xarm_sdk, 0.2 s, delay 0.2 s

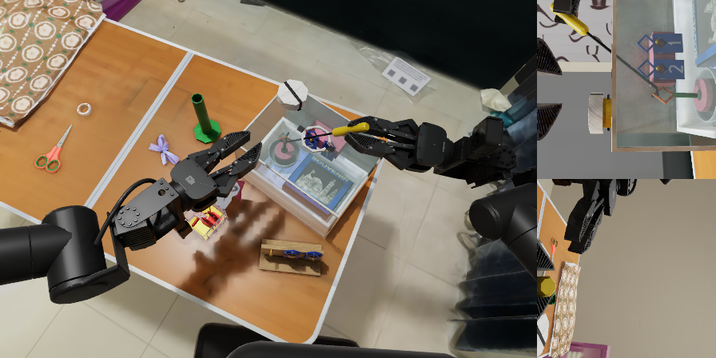R 491 -59 252, 8 99 7, 99 -9 13, 16. L 442 124 235, 79 -59 -17, 60 80 0, 27. Camera 145 46 813, 37 6 -93, 15 -99 0
right.set_servo_cartesian([491.4, -58.5, 252.2, 59.5, -81.6, -154.4])
right.set_gripper_position(126)
left.set_servo_cartesian([442.2, 123.7, 234.5, -178.9, 80.3, 144.1])
left.set_gripper_position(212)

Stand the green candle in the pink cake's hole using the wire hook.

right.set_servo_cartesian([495.6, -37.7, 251.0, 123.7, -83.9, -218.5])
right.set_gripper_position(0)
left.set_servo_cartesian([442.2, 123.6, 234.4, -178.7, 80.2, 144.3])
left.set_gripper_position(220)
